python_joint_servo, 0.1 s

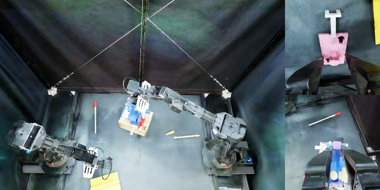R joints -26 12 -23 8 56 -12, 222 53 321, 20 67 -72, 97 -26 2, 13. L joints -13 -5 52 -1 53 -8, -44 284 24, 2 17 -98, -100 9 0, 38. Camera -214 21 1231, 45 -3 -89, 0 -100 3
right.servo_j([-0.456, 0.215, -0.396, 0.134, 0.976, -0.214])
right.gripper.move(0.013)
left.servo_j([-0.224, -0.088, 0.908, -0.017, 0.923, -0.136])
left.gripper.move(0.038)

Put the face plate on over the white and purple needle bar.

right.gripper.move(0.000)
left.servo_j([-0.224, -0.088, 0.909, -0.017, 0.922, -0.135])
left.gripper.move(0.035)
